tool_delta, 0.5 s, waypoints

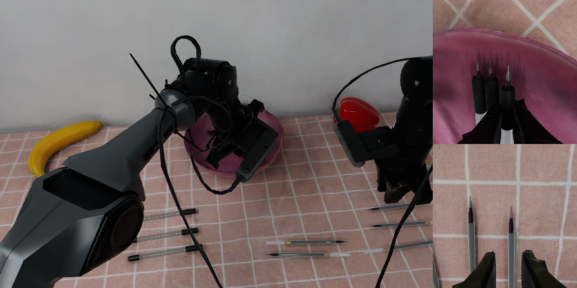R 250 501 366, 0 100 -2, -10 2 99, 17. L 21 513 481, 23 94 24, -64 33 -69, 9. Camera 557, -5 71 70, 100 7 0

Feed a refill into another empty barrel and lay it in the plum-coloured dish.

R500500500500500501501 L500501499500500500512
